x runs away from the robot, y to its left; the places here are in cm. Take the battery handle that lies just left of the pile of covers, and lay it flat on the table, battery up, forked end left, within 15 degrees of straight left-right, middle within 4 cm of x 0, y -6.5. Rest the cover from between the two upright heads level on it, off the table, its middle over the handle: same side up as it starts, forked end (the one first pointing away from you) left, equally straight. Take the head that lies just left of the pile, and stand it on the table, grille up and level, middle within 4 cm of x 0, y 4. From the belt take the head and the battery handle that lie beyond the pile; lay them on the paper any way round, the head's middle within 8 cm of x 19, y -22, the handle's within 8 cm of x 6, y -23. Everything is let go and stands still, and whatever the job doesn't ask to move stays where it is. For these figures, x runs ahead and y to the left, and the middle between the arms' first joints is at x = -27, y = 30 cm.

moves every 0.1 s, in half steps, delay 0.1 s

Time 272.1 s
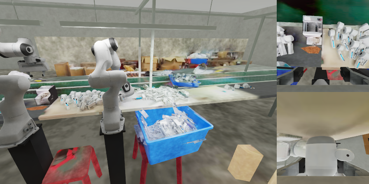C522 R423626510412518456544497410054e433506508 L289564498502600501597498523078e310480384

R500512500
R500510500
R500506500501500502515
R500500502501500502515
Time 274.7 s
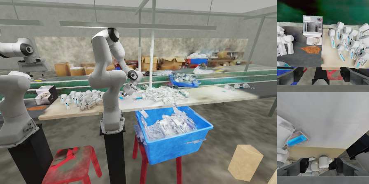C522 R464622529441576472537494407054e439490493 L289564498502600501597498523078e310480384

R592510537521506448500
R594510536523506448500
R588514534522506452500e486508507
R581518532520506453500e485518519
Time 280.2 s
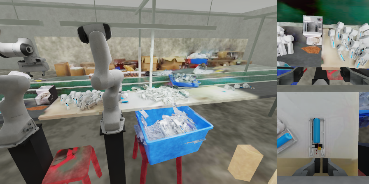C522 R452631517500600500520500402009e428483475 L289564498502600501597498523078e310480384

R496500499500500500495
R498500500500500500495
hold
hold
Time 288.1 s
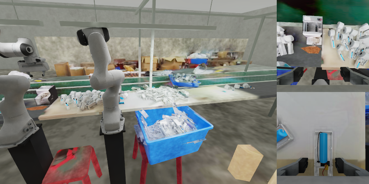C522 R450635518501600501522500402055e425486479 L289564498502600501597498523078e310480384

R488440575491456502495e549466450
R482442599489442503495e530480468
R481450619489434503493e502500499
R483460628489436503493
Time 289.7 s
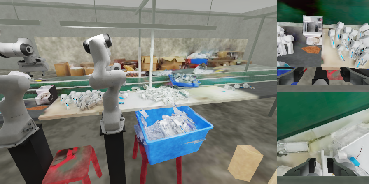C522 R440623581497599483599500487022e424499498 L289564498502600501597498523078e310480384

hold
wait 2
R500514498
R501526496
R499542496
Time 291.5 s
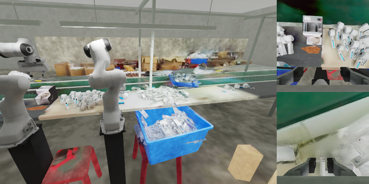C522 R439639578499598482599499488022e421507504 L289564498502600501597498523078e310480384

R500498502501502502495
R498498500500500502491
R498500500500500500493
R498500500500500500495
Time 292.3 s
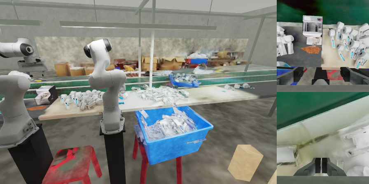C522 R439639578498598482599500487002e421507504 L289564498502600501597498523078e310480384

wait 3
R498498501500494500500
R495498503500490500500
R491496504500484500500
R488496505500480500500
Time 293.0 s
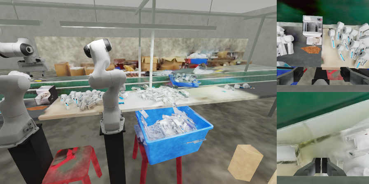C522 R438639579499598482600500493002e421507504 L289564498502600501597498523078e310480384

R486494505500480500500
R486494505500480500500
R491482502500484500500
R493470502500490500500
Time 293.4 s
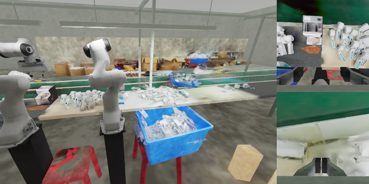C522 R436638580501598482600500508002e421506503 L289564498502600501597498523078e310480384

R498450500
R500440498
R501446496
R500458498
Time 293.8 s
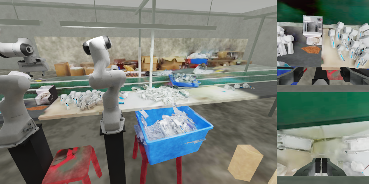C522 R435629580501598483599501511002e422502500 L289564498502600501597498523078e310480384

R500482498
R500496498
hold
hold
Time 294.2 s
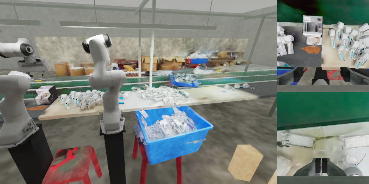C522 R435624580501598482599501511002e423499497 L289564498502600501597498523078e310480384

hold
hold
hold
R502492484501488502500
R504486466503476503500
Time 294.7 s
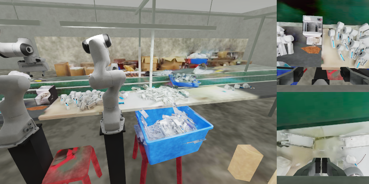C522 R435624580502598482599500513002e423498496 L289564498502600501597498523078e310480384

R507478438505462505500
R511476422505452505500
R513482413505448505500
R514486409505446505500
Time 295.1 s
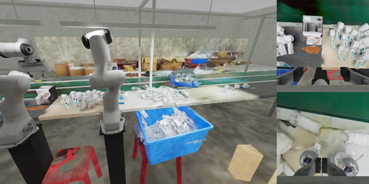C522 R437620568503599486591503541002e428490488 L289564498502600501597498523078e310480384

R513494406505444505500
R513496406505444505500
R513500406505444503500
R512504408505442503500
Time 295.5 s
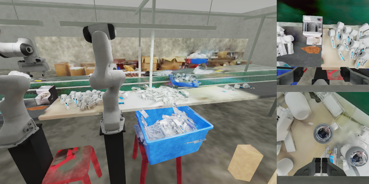C522 R439619549505599490566504575002e437482477 L289564498502600501597498523078e310480384

R512508408505442503500
R514512409503444503500
R514516411504444501500
R511518412504444501500
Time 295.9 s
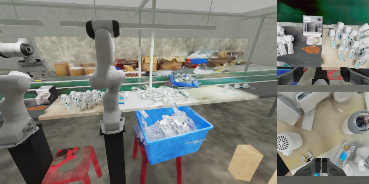C522 R442622530506600495528503596002e445477469 L289564498502600501597498523078e310480384

R511524420504448499500
R512526427504452499500
R509522449502464499500
R507520463502474500500
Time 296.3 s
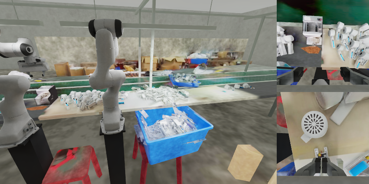C522 R444627514508600499491501600002e450477468 L289564498502600501597498523078e310480384

R504512483502484500500
R501508488502492500500
R499502494
hold
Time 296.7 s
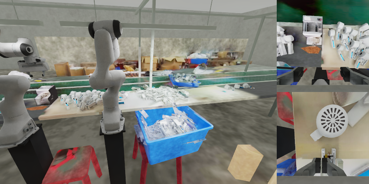C522 R445629510508600501481500598002e448478471 L289564498502600501597498523078e310480384

hold
hold
hold
R498510500
R500520500
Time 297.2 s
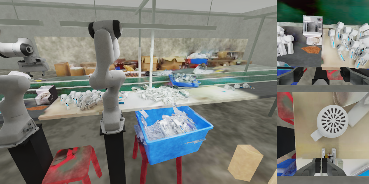C522 R445629510508600501481500598002e447478472 L289564498502600501597498523078e310480384

R500518500
R500516502
R500512502
R500516500
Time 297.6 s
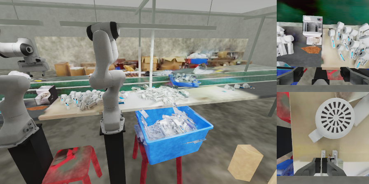C522 R445632510508600501481500598002e442481477 L289564498502600501597498523078e310480384

R500516500
R500510500
R500510500
R500512502
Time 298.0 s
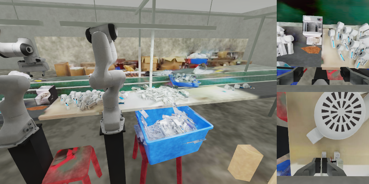C522 R445635510508600501481500598002e438483482 L289564498502600501597498523078e310480384

R500510502
R500506500500500500517
R500500500500500500517
R500500500500500500513
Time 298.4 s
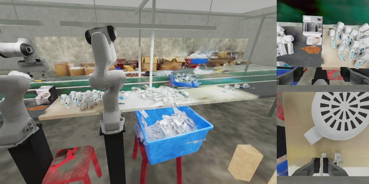C522 R445637510508600501481500598013e436485484 L289564498502600501597498523078e310480384

hold
hold
hold
hold
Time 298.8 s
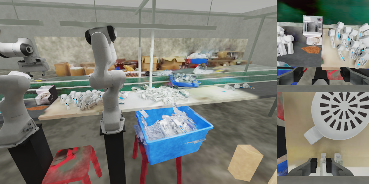C522 R445637510508600501481500598017e436485484 L289564498502600501597498523078e310480384

hold
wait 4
R501480502
R501462504
R517438525500508498500
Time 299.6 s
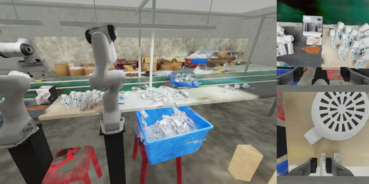C522 R445635511508600501481500598017e439483481 L289564498502600501597498523078e310480384

R528430544501516496500
R547436576504524493527
R552446591506528491527
R558460601507528489515
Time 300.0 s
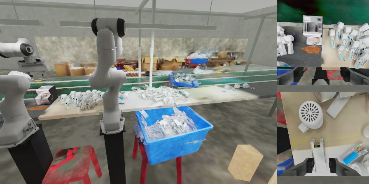C522 R450622519510600502492499600030e456475463 L289564498502600501597498523078e310480384

R559464603506528491500
R563472604506528493500
R562478606506530493500
R562484608506530491500
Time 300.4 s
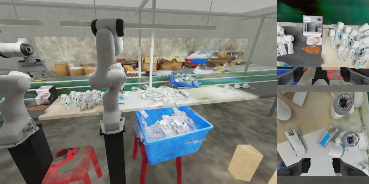C522 R464614543517598505516492598044e453477467 L289564498502600501597498523078e310480384

R560486607506528491500
R562490608508528492500
R564492608508528494500
R563498610508528494500
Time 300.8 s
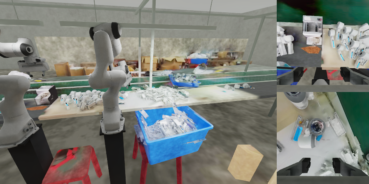C522 R477611565523597507537485592044e445482481 L289564498502600501597498523078e310480384

R562500610510528494500
R561506612510528492500
R562508610510528492500
R563514610510528494500e510568577
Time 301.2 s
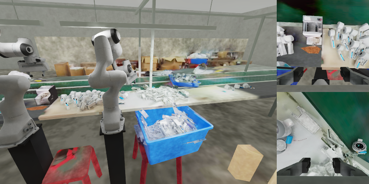C522 R490611587529595509554476581044e441493497 L289564498502600501597498523078e310480384

R562516610512528495500e519574575
R564520608512528495500
R561524612512528495500
R557534611512528495500
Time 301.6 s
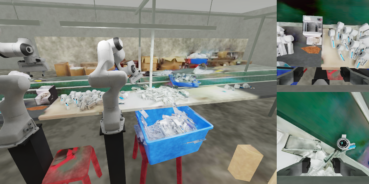C522 R502613606534593511567468567044e443506510 L289564498502600501597498523078e310480384

R560538607512526495500
R555540596509520496500
R546542588507514498500
R534534564502506499500
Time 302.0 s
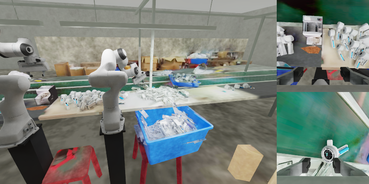C522 R513621627539591512577461551044e450528522 L289564498502600501597498523078e310480384

R523526547
R512512526
R506506518
R502504507
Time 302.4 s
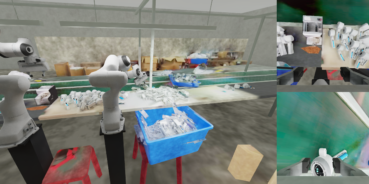C522 R519627637539591512578460548044e458543526 L289564498502600501597498523078e310480384

hold
hold
hold
R505512503
R511528505
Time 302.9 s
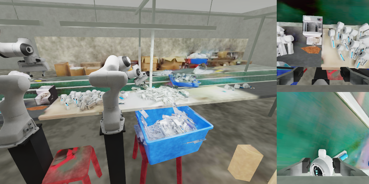C522 R519628637539591512578460548044e458545526 L289564498502600501597498523078e310480384

R517536508
R515532508
R508520508
R505516505
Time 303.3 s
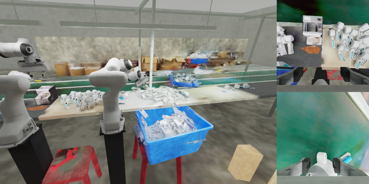C522 R522634638540591512578460548044e462552526 L289564498502600501597498523078e310480384

R505514503
R508512502
R505512503
R505514503
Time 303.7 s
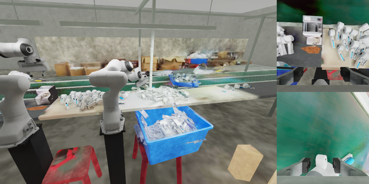C522 R523637639540591512578460548044e464556526 L289564498502600501597498523078e310480384

R505514503
R503508503500502500494
R500502502500502500494
R498500501500500500489
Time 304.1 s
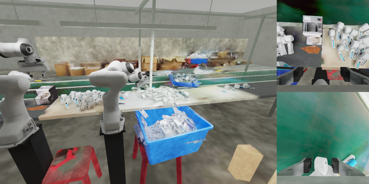C522 R524639639539591511578460548037e466559525 L289564498502600501597498523078e310480384

R500500500500500500489
R500500500500500500489
R500500500500500500489
R500500500500500500494
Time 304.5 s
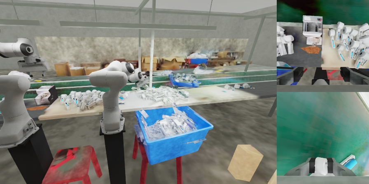C522 R524639639539591511578460548021e466559525 L289564498502600501597498523078e310480384

R500500500500500500490
R500500500500500500494
R500500500500500500494
R500500500500500500494
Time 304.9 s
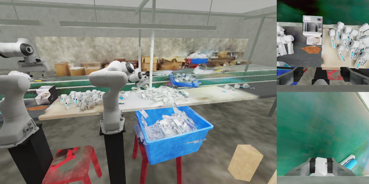C522 R524639639539591511578460548020e466559525 L289564498502600501597498523078e310480384

R500500500500500500504
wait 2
R497486503
R492472506
R479448495498494500500
R470436480496488501500
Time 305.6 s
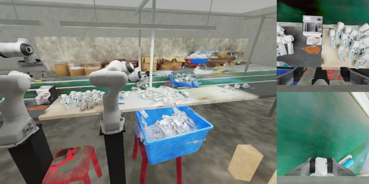C522 R523635640539591512578460548020e464555525 L289564498502600501597498523078e310480384

R454432454495472505500
R445438437492460508500
R445448421491450510500
R447452415489444512500
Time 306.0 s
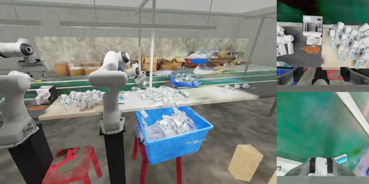C522 R515623634534593515569465563020e456534524 L289564498502600501597498523078e310480384

R449460413493442511500
R452466412496442509500
R453478406498442508500
R454484404498442508500
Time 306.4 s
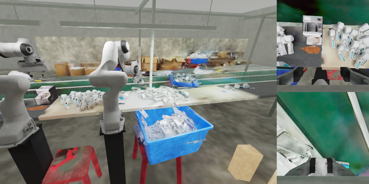C522 R503614617519596520538474589020e456509512 L289564498502600501597498523078e310480384

R456494405502440507500
R456500405504440507500
R456514405507442506500
R459518406509444506500
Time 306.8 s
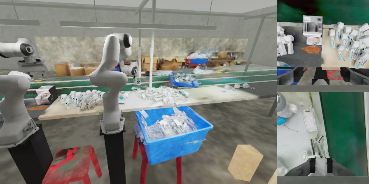C522 R492613595503597526492475596020e464494497 L289564498502600501597498523078e310480384

R459528407513444505500e564480450
R460534410514442503500
R464540421516446502500
R465544432516452502500
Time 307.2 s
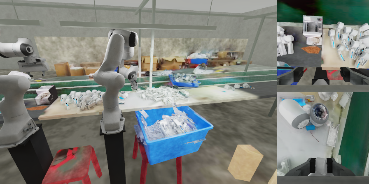C522 R484619577488594531454467582020e476490488 L289564498502600501597498523078e310480384

R472538454514464501500
R480530462510474502500
R488516481506484501500
R492508490504490501500
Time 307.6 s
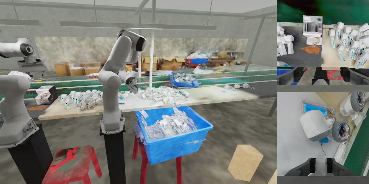C522 R479626567480592534436461567020e489494484 L289564498502600501597498523078e310480384

R497502497
hold
hold
hold
